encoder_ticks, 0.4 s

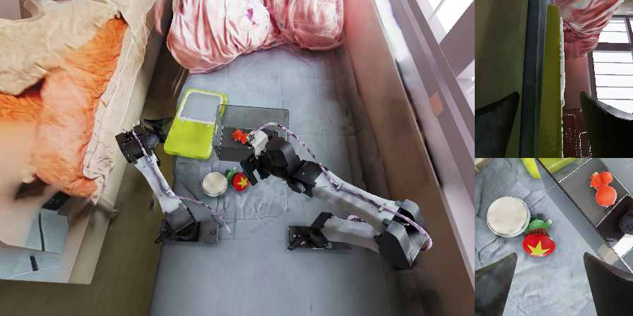R joints 50 60 39 -13 0 0, 208 14 162, 53 64 -56, 76 -64 -1, 86. L joints 37 153 69 83 59 -90, 476 381 9, 93 -38 -1, 2 2 100, 77. Camera -195 39 940, 48 3 -88, 5 -100 -1
2613,2731,2497,1895,2043,2048,86,2465,3793,2835,2991,2716,1021,77

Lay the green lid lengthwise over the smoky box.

2633,2707,2437,1936,2001,2018,87,2454,3776,2817,2983,2712,1031,76
